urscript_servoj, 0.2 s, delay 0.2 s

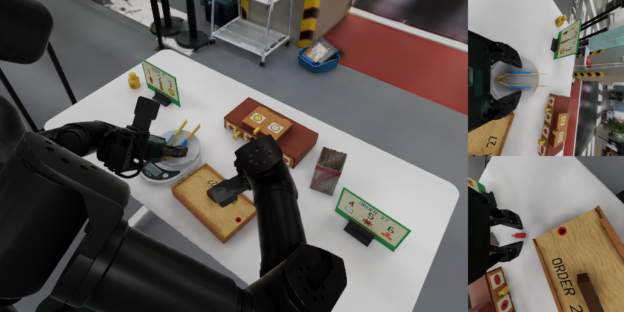R joints -37 -49 57 -98 58 -14 74, 459 -258 12, 27 -15 -95, 50 87 0, 35. L joints -1 21 -40 -120 55 30 76, 412 94 55, 72 18 -67, 24 -97 0, 67. Camera 5 -475 805, 50 41 -76, 64 -77 0
servoj([-0.6466, -0.8516, 0.9968, -1.7140, 1.0041, -0.2424, 1.2979]) # right
rq_move(162) # right
servoj([-0.0130, 0.3670, -0.6992, -2.1029, 0.9607, 0.5182, 1.3199]) # left
rq_move(73) # left

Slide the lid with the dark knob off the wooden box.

servoj([-0.6466, -0.8581, 0.9909, -1.7295, 0.9974, -0.2393, 1.3068]) # right
rq_move(158) # right
servoj([-0.0026, 0.3608, -0.6950, -2.1196, 0.9546, 0.5319, 1.3275]) # left
rq_move(72) # left
